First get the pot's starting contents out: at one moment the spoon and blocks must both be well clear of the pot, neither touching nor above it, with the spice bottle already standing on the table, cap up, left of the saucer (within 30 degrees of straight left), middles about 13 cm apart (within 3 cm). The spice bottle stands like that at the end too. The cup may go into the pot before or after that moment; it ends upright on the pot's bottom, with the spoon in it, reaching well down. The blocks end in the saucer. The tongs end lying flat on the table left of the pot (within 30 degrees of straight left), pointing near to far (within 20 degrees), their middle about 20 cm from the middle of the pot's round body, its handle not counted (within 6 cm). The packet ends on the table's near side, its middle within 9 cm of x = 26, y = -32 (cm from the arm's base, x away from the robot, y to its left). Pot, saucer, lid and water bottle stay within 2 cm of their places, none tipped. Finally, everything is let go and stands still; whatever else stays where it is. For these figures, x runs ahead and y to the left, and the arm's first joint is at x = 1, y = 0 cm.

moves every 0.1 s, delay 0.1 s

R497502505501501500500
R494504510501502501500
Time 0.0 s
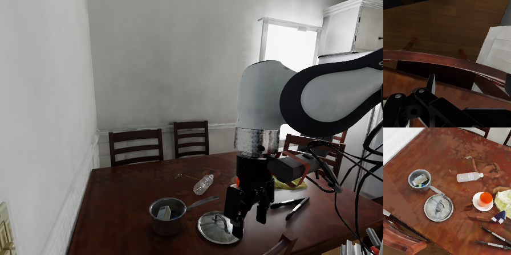C512 R534580340499599483424488437088e645476319

R487510522503506502500
R481515533505509503500
R478519539506510503500
R477521542507511502500
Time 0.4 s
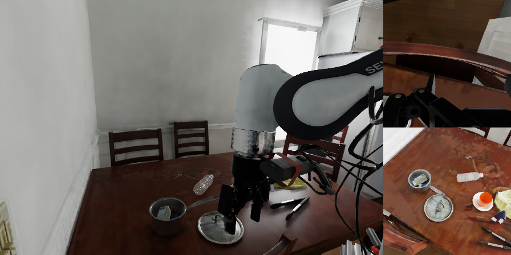C512 R529583348493599487419487442088e640475320

R476522542507511502500
R475521542507511502500
R474520541507511502492
R472519542507511503492
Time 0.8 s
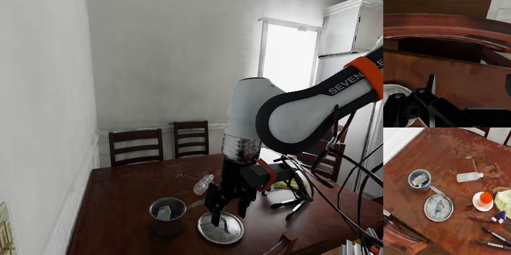C512 R524589361489599494414487451083e631473323

R470518541507511503495
R469518541507511503494
R469518541506511503494
R469518541506511503494
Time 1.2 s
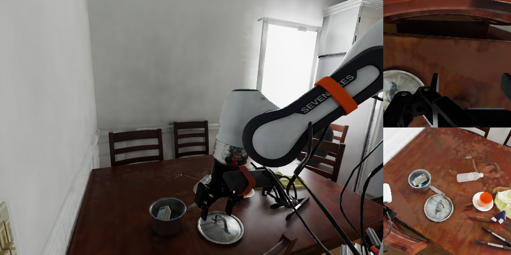C512 R518594371485599502410487458074e622472328

R468518541505511503500
R468519541505511503500
R467519541505511503500
R467519541505511504492
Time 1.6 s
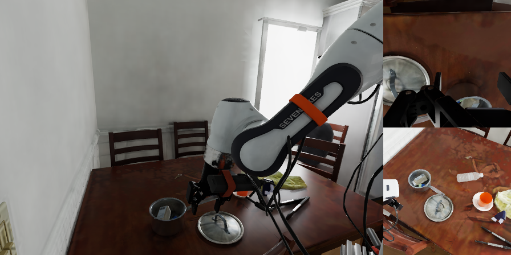C512 R510600385482598511406487469073e611473337

R466520541505511504492
R467520540505511504495
R466520540505511505500
R466520541504511505500
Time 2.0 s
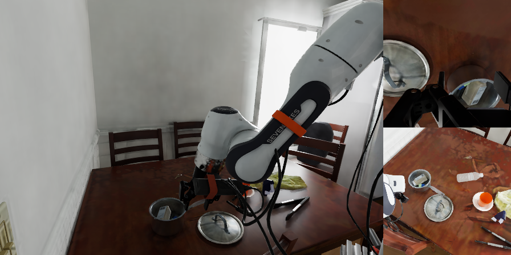C512 R503605396481596520404485478066e603475347

R466520542504511505500
R467520544505511505496
R466520545505511505500
R466521543505511505500
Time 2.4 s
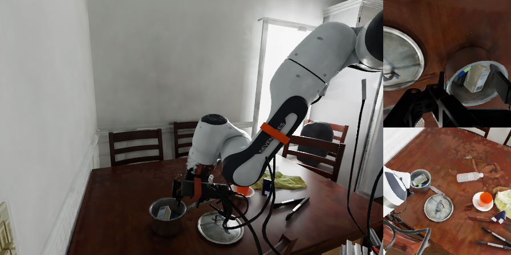C512 R497611408479594527402482488062e595480357

R465521542505511505500
R465520542506511505500
R466519541506510505500
R472515532505507504500
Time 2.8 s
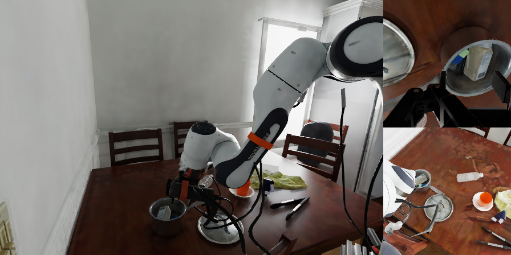C512 R490616419479592534402479497062e587485364

R475513528504506504500
R477510525504505503500
R479508524504505503500
R481507522504504503500
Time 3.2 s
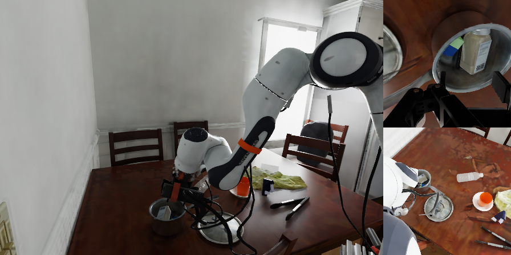C512 R486619425479590537403477502062e582490368

R484506519504504502500
R486505516504503502500
R487504515503503502500
R488503514503502502500
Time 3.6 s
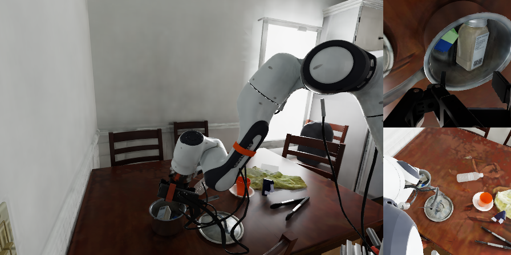C512 R484621428479590539403475505062e580492369

R488502514503502501500
R488503514503502501500
R489502512503502501500
R491501509503501501500
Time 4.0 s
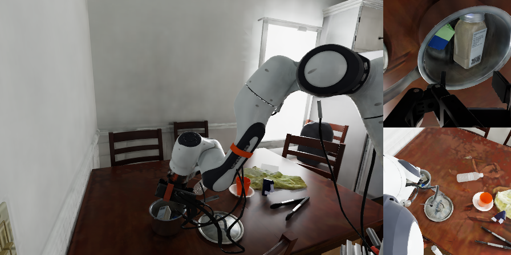C512 R482622431479589540404474506062e578493370

R493500507
R494499506
R495499506
R495499506
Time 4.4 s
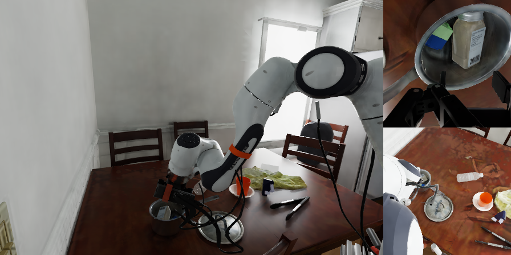C512 R482622431479589541404474506062e577494370

R496499505
R497500503
R498500502
hold
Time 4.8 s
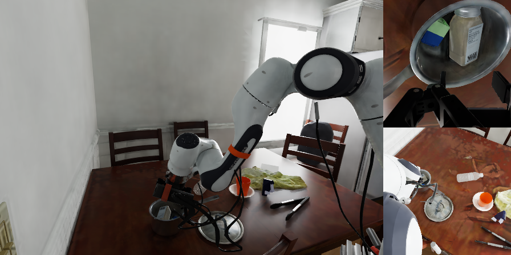C512 R480622433478588542404473506062e577495370

hold
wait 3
R499504500
R497509500
R493520498501500500500
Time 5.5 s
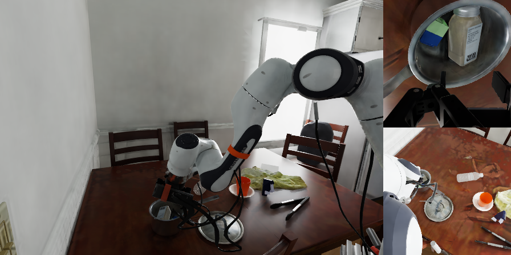C512 R480623433478588543404473506062e575496370

R490529497
R488532498501499501500
R488531500
R489525504
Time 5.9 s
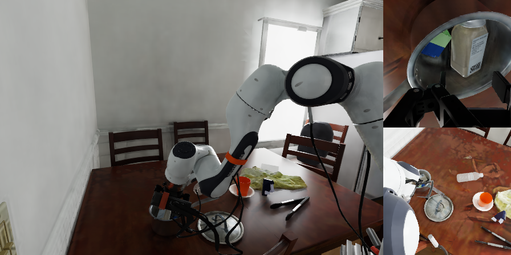C512 R479631432480587544403475506062e572500371

R490520507
R490517508
R490516508
R490516507
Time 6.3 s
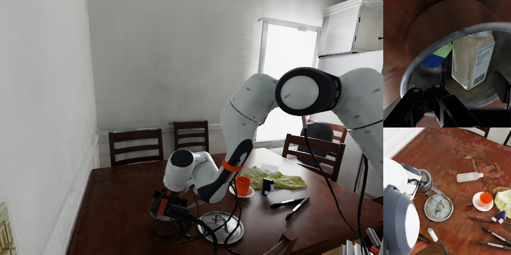C512 R477636434480587545403475505062e568504372

R490515506
R491512504
R492510503
R493509503
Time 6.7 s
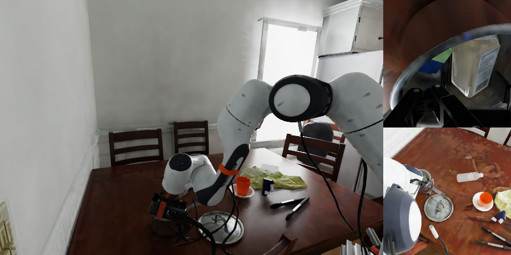C512 R476640436480587545403475505062e566508373

R493508503
R494509503499499503496
R494510502
R495508501
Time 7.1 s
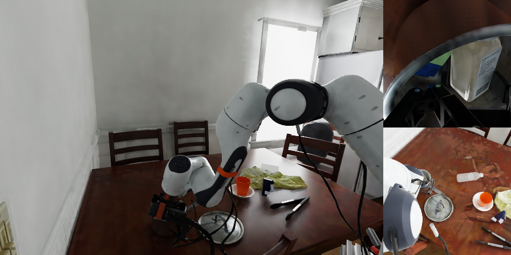C512 R475642437479587545404474505058e565510374

R496506500
R497504499
R497503499
R497502499
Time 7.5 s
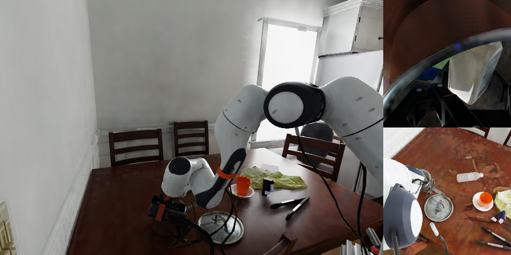C512 R475643438478587545404473505058e564511374

R498502499
R499501499
hold
hold
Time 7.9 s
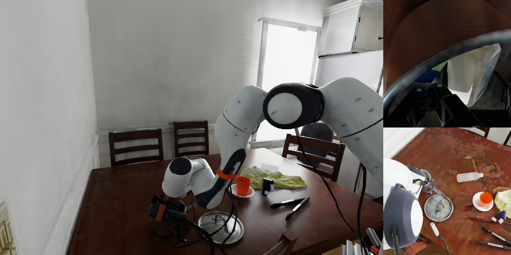C512 R474644437477587544404472505058e564511375

hold
R500500499500500500460
R500500499500500500460
R500500499500500500460
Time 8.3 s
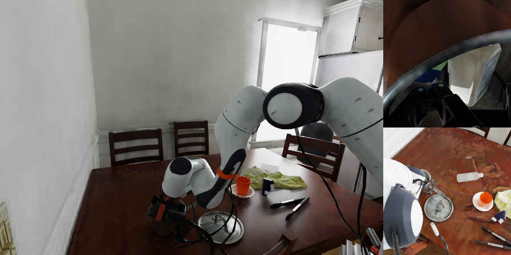C512 R474644437477587544404472505055e564511375

R500500499500500499460
R500500499500500499460
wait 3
R502498499
R503497499
R505493498
R507489498
R509484498
R511480497
R512474497
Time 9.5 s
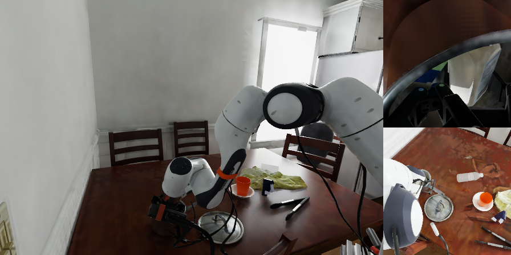C512 R474643437477587544404472505055e565511374

R513469498
R513464498
R514463499
R515461498
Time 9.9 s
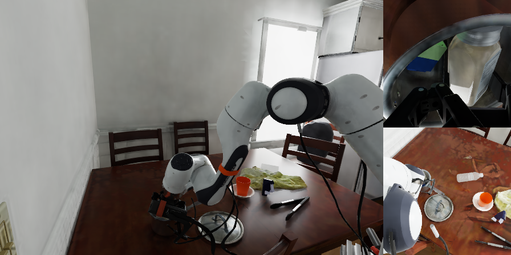C512 R474637437476586544404471504055e567507374

R515460497
R515457496
R515455495
R514455496
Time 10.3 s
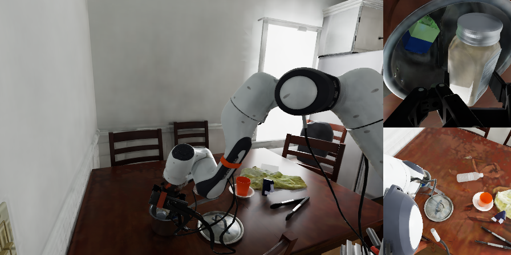C512 R475629438475586544405471504055e570502372

R514456497
R512467498
R510477499
R511486499
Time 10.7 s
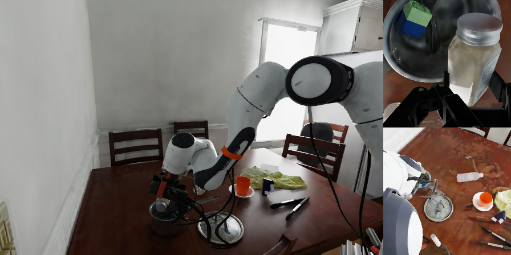C512 R474620438475586544404471504055e574498371

R511490498
R511491498
R510491498
R510491498
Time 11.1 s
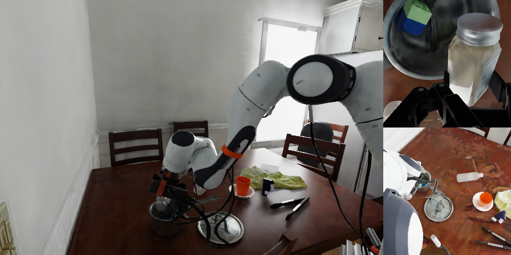C512 R474620438476586544404471504055e574497371

R510491498
R509491499
R508492499
R505494499
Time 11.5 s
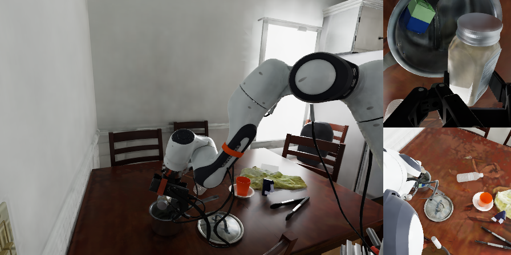C512 R477618438477587544404473505055e576496371

R503498499
hold
R499502500
R498502501
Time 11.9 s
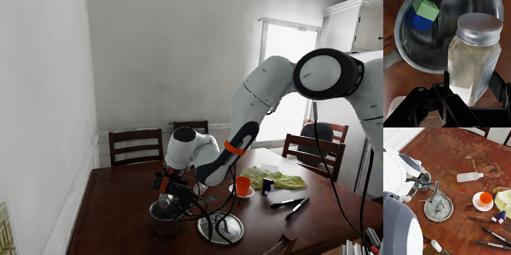C512 R478617437478587544404473505055e577495370

R497501501
R497501501
R497501501
R497501501
R497501501
R497501501
R497501501
R497501501
R497501501
R497501501
R498501501
R498502501
R499502501
hold
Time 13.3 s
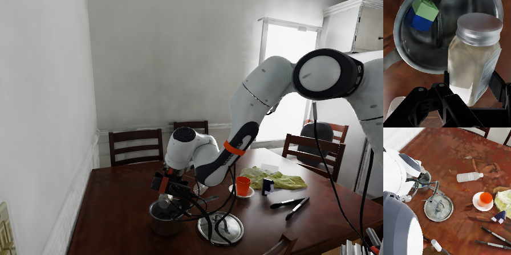C512 R477617438478587544404473505055e577495370

hold
hold
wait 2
R503499504499498499490
R505500507497496496490
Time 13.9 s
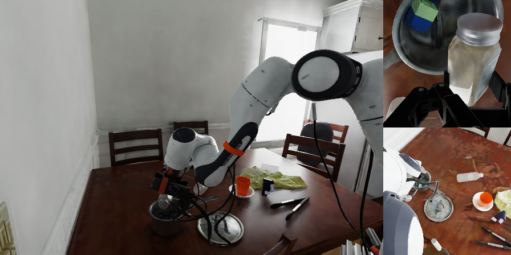C512 R477618438478587543404473504055e577495371

R512500517494490491490
R517500526491486487490
R521501532490483485490
R522501535489481484490
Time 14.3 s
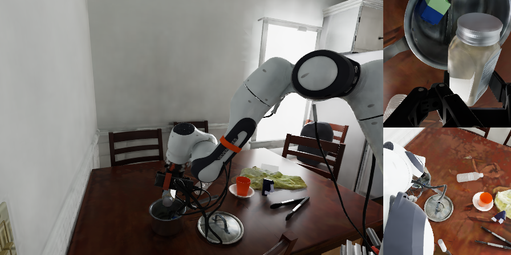C512 R481617443483592535401484496055e579496375

R522503532488480483490
R520505529487480483490
R519506527487480483490
R519506526487480483490
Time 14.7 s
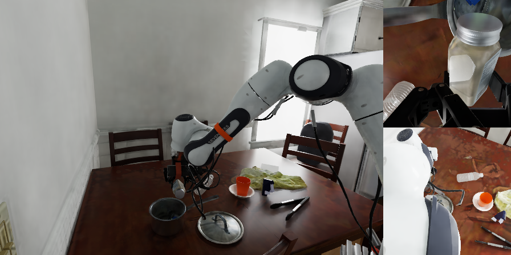C512 R490618453495598522402500478055e582500383

R520507525487480483490
R520508524487480483490
R521508524486480483490
R521508524486480484490
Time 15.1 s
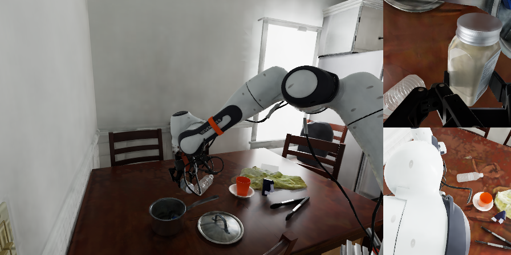C512 R498620460511599510410514458055e581507390

R522508524486481484490
R523508523486481484490
R524508522487481483490
R525508521487481483490
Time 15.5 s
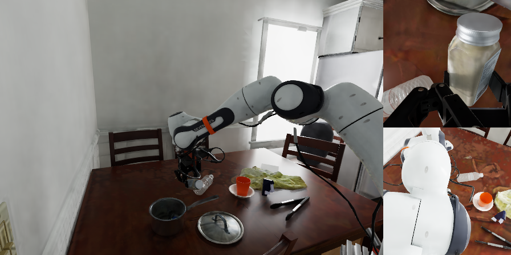C512 R506622465527596500424521439055e578517394

R526508520489481482490
R529508522490480481490
R531509521491480481490
R533508520491480481490
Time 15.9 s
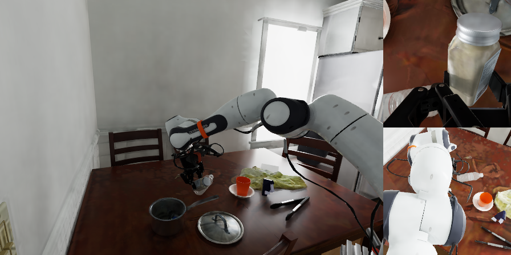C512 R516625468545589493444522420055e573530397

R534508519491480481490
R536506519491480481490
R536506517492480481490
R537505516492480481490
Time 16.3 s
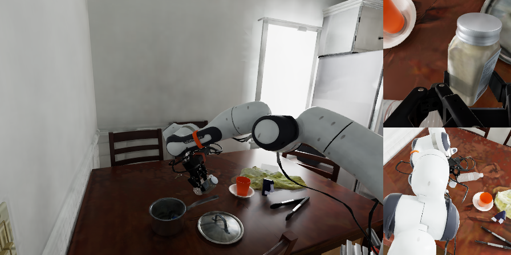C512 R525629470559580493462520410055e569540397

R538505514492480480490
R540504512492479480490
R541504510492479480490
R544504508491479480490
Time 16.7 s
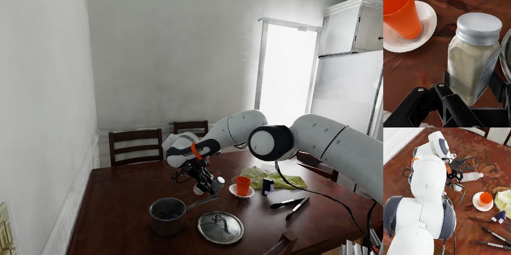C512 R536634471574567498486513402054e568545396

R546503505491479479490
R548502504491479479490
R543503504493481481490
R536504504494483484490
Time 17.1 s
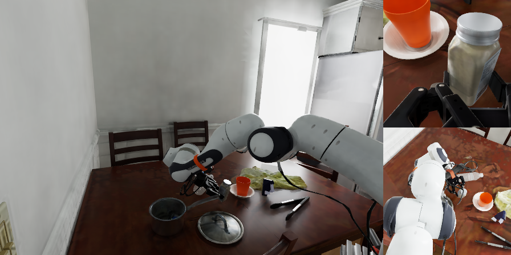C512 R548640470584553505504502400054e568546396

R525498506497487489490
R516499508499491493490
R510500509501493496490
R507502510502494497490
